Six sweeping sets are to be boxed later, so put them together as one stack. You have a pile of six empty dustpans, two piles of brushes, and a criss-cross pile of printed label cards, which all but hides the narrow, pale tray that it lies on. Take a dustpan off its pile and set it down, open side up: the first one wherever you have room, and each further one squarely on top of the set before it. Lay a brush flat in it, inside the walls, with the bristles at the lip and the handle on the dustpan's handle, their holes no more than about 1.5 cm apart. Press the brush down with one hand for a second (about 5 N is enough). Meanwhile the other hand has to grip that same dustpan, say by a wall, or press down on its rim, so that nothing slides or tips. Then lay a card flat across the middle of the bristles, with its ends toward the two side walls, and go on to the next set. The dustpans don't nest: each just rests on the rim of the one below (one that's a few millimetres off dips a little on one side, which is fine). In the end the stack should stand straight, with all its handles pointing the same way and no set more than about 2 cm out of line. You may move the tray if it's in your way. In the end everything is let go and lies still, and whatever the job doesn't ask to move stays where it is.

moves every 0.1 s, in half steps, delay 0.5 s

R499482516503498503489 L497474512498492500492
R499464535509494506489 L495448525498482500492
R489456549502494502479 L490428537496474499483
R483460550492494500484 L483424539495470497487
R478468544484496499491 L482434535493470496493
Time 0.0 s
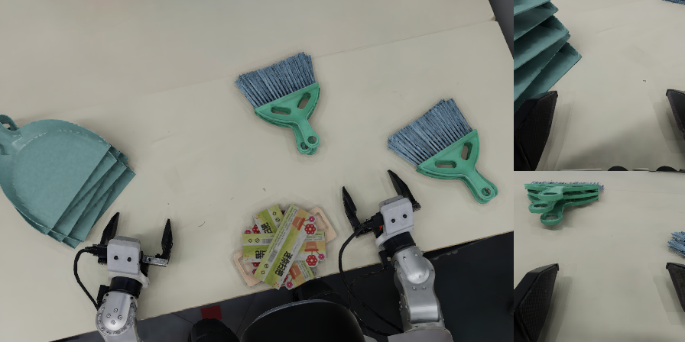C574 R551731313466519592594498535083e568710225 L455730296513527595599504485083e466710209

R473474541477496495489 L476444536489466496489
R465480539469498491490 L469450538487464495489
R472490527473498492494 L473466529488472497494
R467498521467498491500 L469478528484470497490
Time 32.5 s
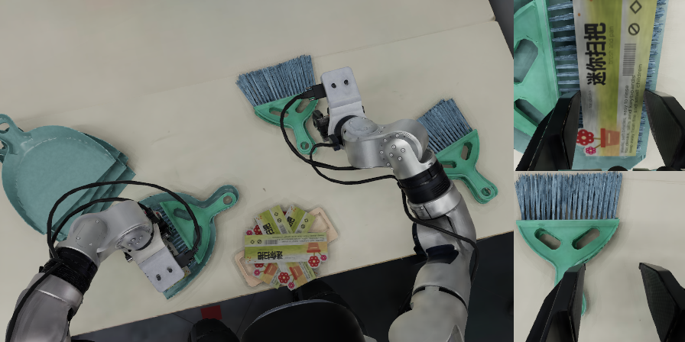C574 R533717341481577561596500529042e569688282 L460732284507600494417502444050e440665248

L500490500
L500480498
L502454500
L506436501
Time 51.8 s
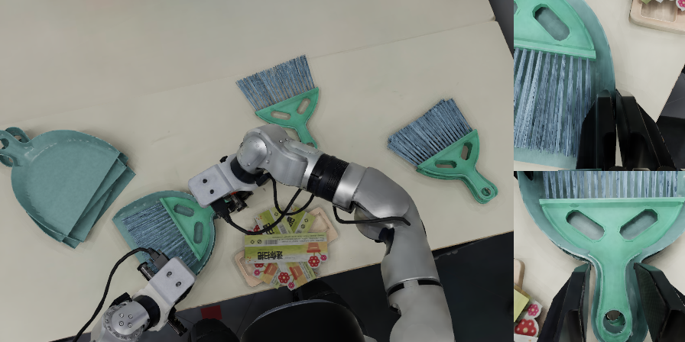C574 R482727299448577463444502583033e545679289 L476730270549574545568499427003e439679208

R480478489 Le497488503
R469494483502502502500 Le495486503
R468506485
R475506491
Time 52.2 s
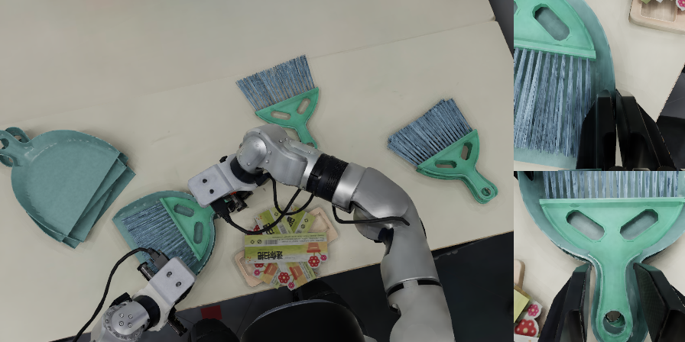C574 R482726299448577462444502583033e544679289 L476730270549574545568499427003e439679208

R485510495
R494516501
R499514504
R502516502502500500476
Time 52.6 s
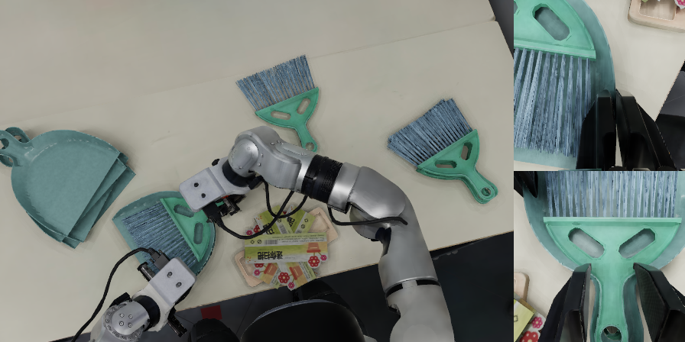C574 R478724297448577463444501583033e543678289 L476730270549575545568500426003e438677209

R502516502502500500476
R502516500500500498486
R502516502
R505516503 Le497488503
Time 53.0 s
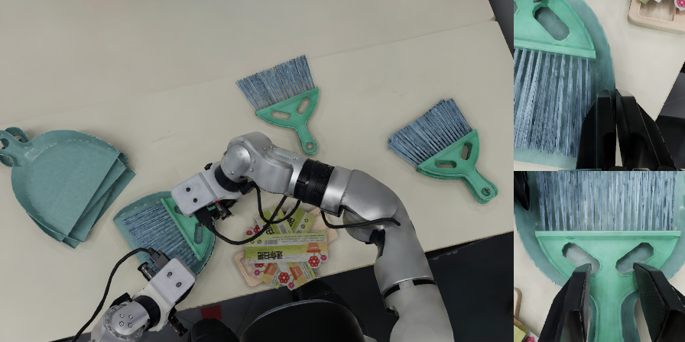C574 R476726295447576463444501583033e541679289 L476730270549574545568499427003e438677209

R507514504 Le497488503
R507514504
R509514504
R509514504
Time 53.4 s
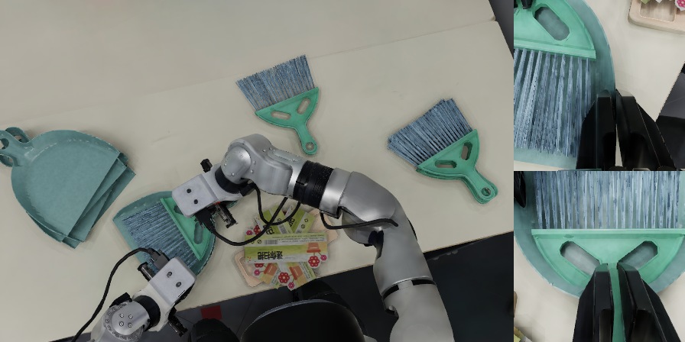C574 R476727295446576463444501583007e541680288 L476730270549574545568499427003e438677209

R510512502
R509514504
R509512504
R507512504
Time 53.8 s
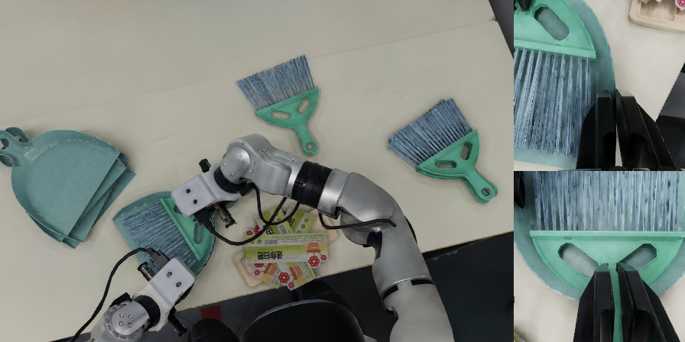C574 R475727295446575462443501582007e540680288 L476730270549575545568499427003e438676209

R508512502
R508510502
R508510502
R508510502
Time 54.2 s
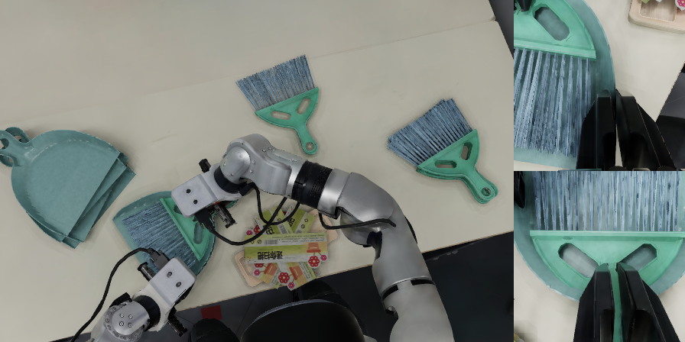C574 R475727295446575462443500582007e540680288 L476730270549575545568499427003e438676209

R508512502
R508512502
R507512504
R508512502
R508512502
R508510502
R507512504
R508512502
R504494501
R500476500
R505458505500508498500
R507442508499510506500
R512452513498522508505 L500500500502500500514
R516470520498532508505 L500500500502500500511
R521484525499538506507 L500496500500500500508
R523488525499540506505 L498492502
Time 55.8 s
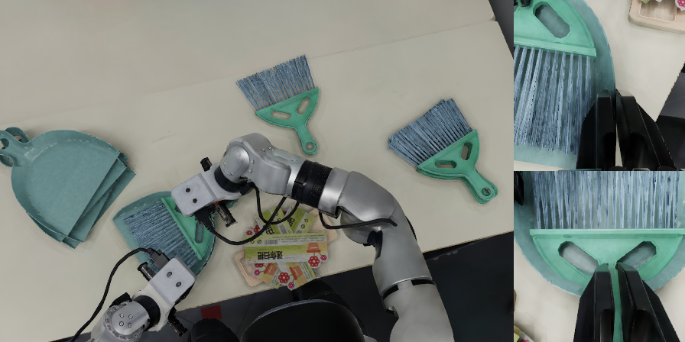C574 R477726297448578465446502584007e542679289 L476730270549575545568499427003e438676209

R523488525499542506507 L502470500500502500500
R525488528499542506505 L510448500500504498500
R523488527499542506507 L537452510505518495514e489464530
R524486530501542506505 L561468521508530491514e487496552
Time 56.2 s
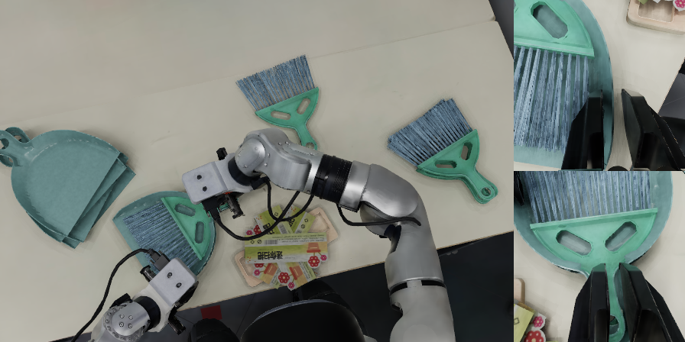C574 R482722301442577475462501592013e549677290 L476729270550574545568499427014e438675209

R526486530501542506507 L577490521507538487522
R526486532501542506505 L580512509497536485514
R524486532501542506507e521526486 L573524503494536490521
R525486534501542506500e517530485 L568522507495538493514
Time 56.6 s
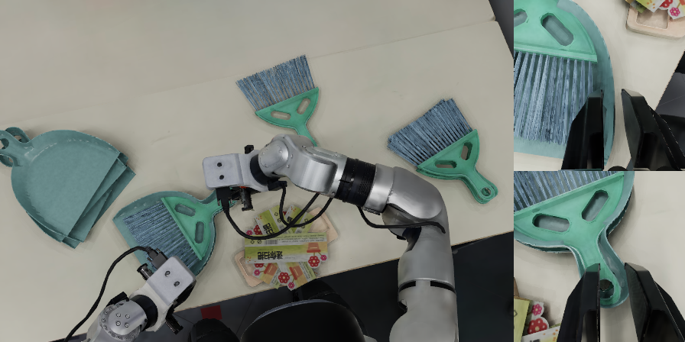C574 R488723307437577491487501599021e557679289 L477723270551574544565500424019e437674212

R527484536503542507506 L568520508495538493517
R528482539505542507500 L567518512497538493510
R527484535503542507507 L568516515497538493506
R527484535503544507505 L568514519500540492500
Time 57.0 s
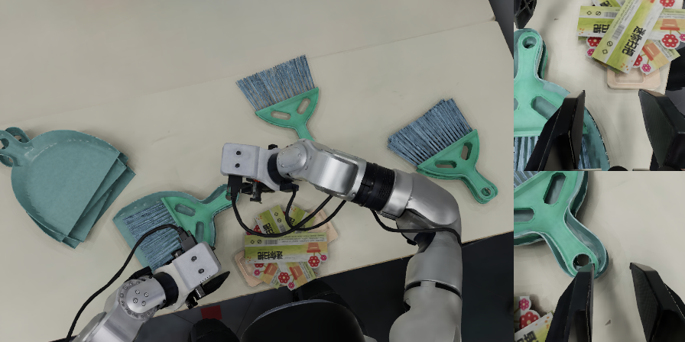C574 R494724312437577508514501599030e562682287 L491720277567566536546502411046e437679223

R527484535503544507505 L562510517500536492500
R529486537503542507500 L554508516499530494500
R531486537503542505500 L531506509500518498500
R531488537503542505500 L513504505500508500500
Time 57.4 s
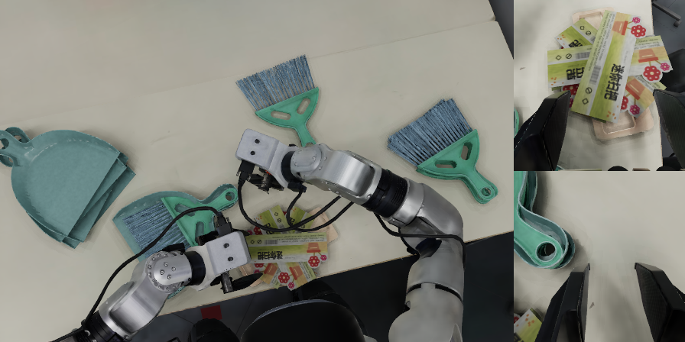C574 R501724318441577525539500592037e564688285 L504721280577561518523500403063e440688235

R533492536503544505500
R535492536503544505500 L503496503
R535492536503544505500e497510493 L503494503
R533492536503542505500e500504498 L503494503
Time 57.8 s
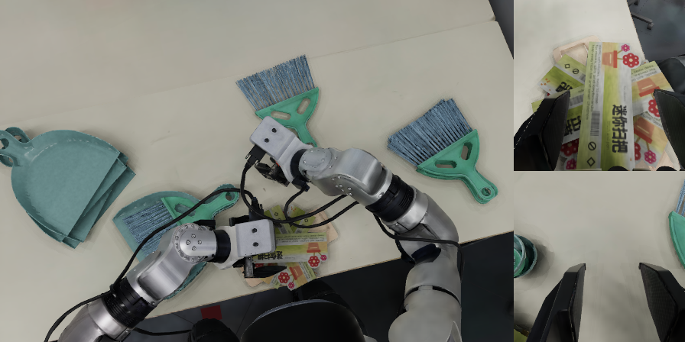C574 R507724324449576540562500579042e563692282 L514722282582557503505499400063e445692244

R522492523501528504500 L502496500
R513494517501524504500
R513492517501522504500
R511492517503522507500
